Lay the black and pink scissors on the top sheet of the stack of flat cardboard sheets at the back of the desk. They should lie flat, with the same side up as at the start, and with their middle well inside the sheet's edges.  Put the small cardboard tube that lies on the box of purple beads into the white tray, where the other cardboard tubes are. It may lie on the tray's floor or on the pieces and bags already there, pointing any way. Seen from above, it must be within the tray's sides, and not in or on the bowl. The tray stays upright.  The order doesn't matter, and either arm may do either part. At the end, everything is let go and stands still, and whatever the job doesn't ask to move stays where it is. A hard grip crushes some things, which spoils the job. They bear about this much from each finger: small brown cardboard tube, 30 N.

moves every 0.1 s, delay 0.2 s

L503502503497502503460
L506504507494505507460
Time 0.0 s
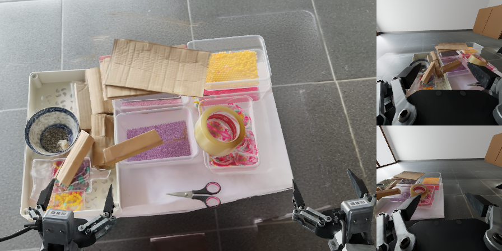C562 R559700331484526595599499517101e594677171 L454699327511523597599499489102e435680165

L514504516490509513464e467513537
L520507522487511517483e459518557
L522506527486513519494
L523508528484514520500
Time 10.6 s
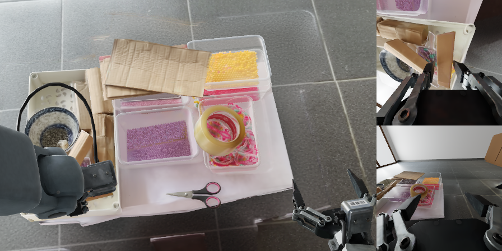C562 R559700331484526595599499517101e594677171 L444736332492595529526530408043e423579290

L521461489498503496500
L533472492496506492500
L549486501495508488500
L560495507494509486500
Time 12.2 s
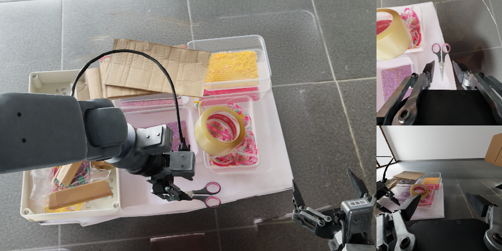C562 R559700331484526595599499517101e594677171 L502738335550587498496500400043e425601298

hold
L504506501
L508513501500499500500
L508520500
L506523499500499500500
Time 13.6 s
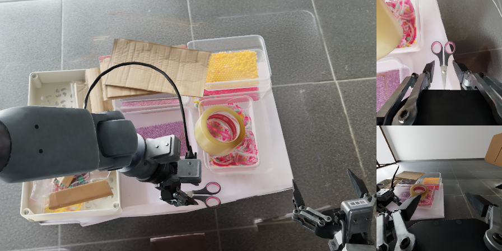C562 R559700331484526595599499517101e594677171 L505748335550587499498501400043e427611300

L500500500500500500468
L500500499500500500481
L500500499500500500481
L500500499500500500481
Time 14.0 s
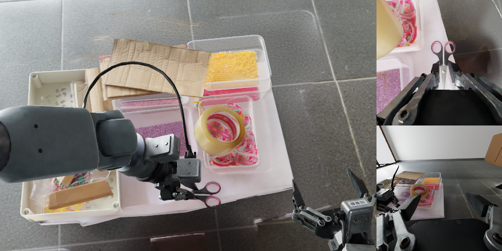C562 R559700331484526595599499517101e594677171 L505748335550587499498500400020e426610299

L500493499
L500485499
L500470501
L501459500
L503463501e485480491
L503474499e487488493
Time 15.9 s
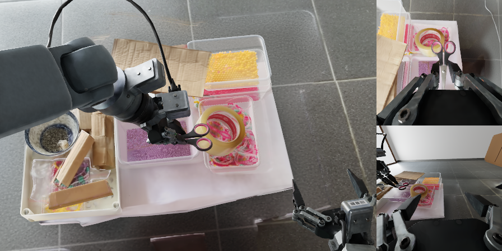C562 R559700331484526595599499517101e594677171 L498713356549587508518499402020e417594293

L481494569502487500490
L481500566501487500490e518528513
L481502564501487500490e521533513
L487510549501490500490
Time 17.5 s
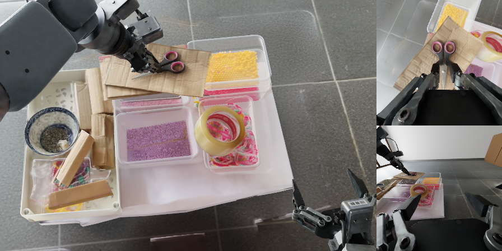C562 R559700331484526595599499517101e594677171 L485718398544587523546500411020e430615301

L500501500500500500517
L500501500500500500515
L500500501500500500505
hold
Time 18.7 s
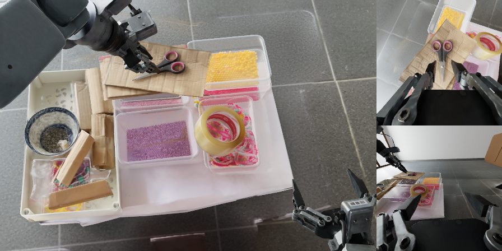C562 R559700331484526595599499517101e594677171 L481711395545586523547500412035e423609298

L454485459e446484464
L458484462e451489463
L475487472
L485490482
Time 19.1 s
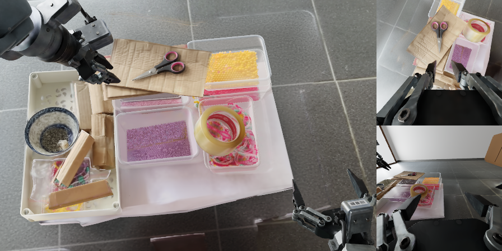C562 R559700331484526595599499517101e594677171 L461703382544587523547500412035e405600286

L494497490
L496499496
hold
hold
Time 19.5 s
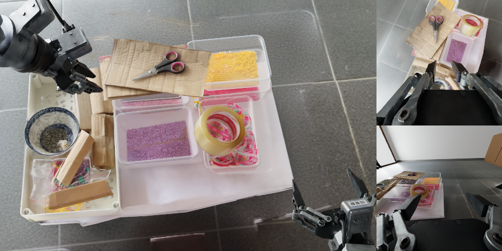C562 R559700331484526595599499517101e594677171 L456699376545586523547500412035e397598279

hold
hold
hold
hold
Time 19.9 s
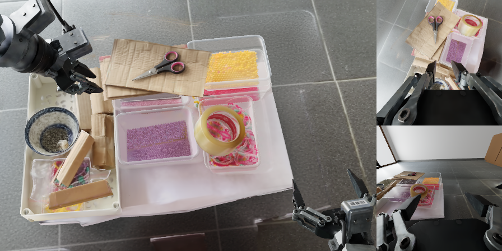C562 R559700331484526595599499517101e594677171 L456699375545586523546500411035e397598279

hold
hold
hold
hold
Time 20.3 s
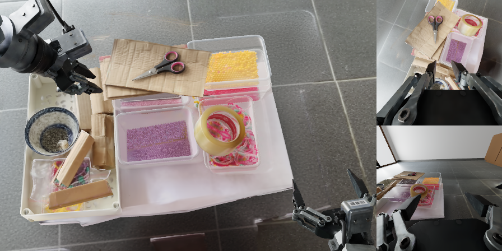C562 R559700331484526595599499517101e594677171 L456699375545587523546500411035e397598279

hold
hold
hold
hold
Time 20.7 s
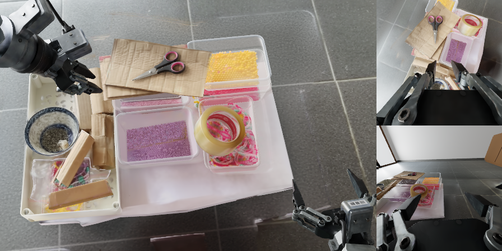C562 R559700331484526595599499517101e594677171 L456699375545587523546500411035e397598279

done
